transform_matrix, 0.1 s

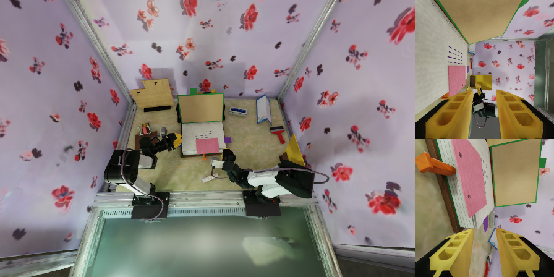R 235 -105 108, 93 22 -31, 33 -9 94, 35. L 295 145 176, 44 -90 -1, 2 0 100, 34. Camera -167 -2 963, 50 -1 -86, -2 -100 0
right matrix: -0.179 0.334 0.925 0.235 0.972 -0.086 0.220 -0.105 0.153 0.938 -0.310 0.108; gripper: 0.035
left matrix: 0.895 0.021 0.445 0.295 0.445 0.004 -0.896 0.145 -0.020 1.000 -0.005 0.176; gripper: 0.034

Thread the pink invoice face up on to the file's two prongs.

right matrix: -0.148 0.231 0.962 0.231 0.982 -0.084 0.171 -0.096 0.120 0.969 -0.214 0.112; gripper: 0.034
left matrix: 0.895 0.022 0.445 0.295 0.445 0.004 -0.895 0.145 -0.022 1.000 -0.006 0.176
